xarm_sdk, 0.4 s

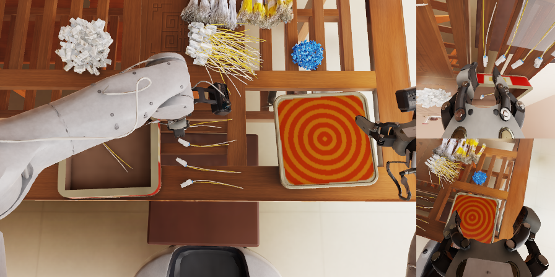R 455 -343 176, 78 22 -58, 27 -96 1, 121. L 448 90 48, -1 0 -100, -98 -19 1, 30. Camera 234 16 878, 21 0 -98, 2 -100 0
right.set_servo_cartesian([455.1, -343.0, 176.0, 179.5, -54.4, 16.1])
right.set_gripper_position(850)
left.set_servo_cartesian([448.0, 90.1, 47.7, 179.7, 0.0, -78.8])
left.set_gripper_position(213)

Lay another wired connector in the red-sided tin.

left.set_servo_cartesian([446.7, 89.1, 20.3, 179.6, -0.1, -78.9])
left.set_gripper_position(183)
